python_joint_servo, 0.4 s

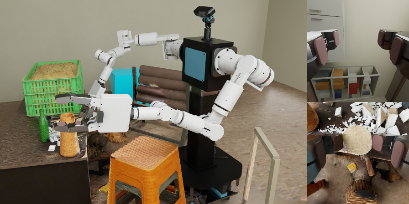R joints -8 54 5 -80 59 71 51, 711 -383 113, 50 -6 -86, -9 -100 2, 57. L joints -120 -94 98 -87 7 20 -101, 968 401 498, 98 -12 13, -13 6 99, 101. Torso joints 24. Base. Camera 1115 1501 926, -42 -84 -34, -89 45 0
right.servo_j([-0.143, 0.943, 0.094, -1.399, 1.029, 1.232, 0.895])
right.gripper.move(0.057)
left.servo_j([-2.098, -1.637, 1.712, -1.523, 0.117, 0.345, -1.766])
left.gripper.move(0.101)
torso.move(0.024)
base.move(0.000, 0.000, 0.000)

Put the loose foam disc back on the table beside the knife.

right.servo_j([-0.219, 0.976, 0.094, -1.338, 1.056, 1.085, 0.681])
right.gripper.move(0.056)
base.move(0.000, 0.000, -0.001)
